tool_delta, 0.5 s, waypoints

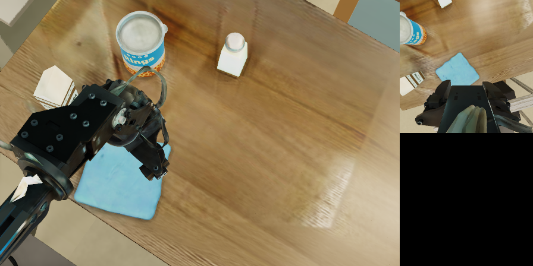R -68 601 169, 10 99 7, 63 -1 -78, 51. Camera 765, 0 96 29, 100 0 0

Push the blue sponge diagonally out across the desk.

R393464588500489516500
